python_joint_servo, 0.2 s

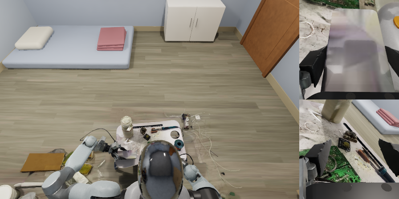R joints -85 55 13 119 -13 4 -14, 384 -44 131, 70 67 -24, 68 -53 51, 66. L joints 37 -26 16 -79 -41 0 77, 338 218 68, -13 -86 -50, -95 -3 31, 78. Camera -69 35 1277, 63 0 -78, 1 -100 0
right.servo_j([-1.485, 0.952, 0.233, 2.078, -0.225, 0.072, -0.253])
right.gripper.move(0.066)
left.servo_j([0.640, -0.462, 0.280, -1.377, -0.711, -0.003, 1.351])
left.gripper.move(0.078)

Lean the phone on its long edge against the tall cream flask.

right.servo_j([-1.387, 0.934, 0.159, 2.055, -0.300, 0.089, -0.324])
right.gripper.move(0.061)
left.servo_j([0.626, -0.466, 0.281, -1.347, -0.748, 0.070, 1.380])
left.gripper.move(0.037)
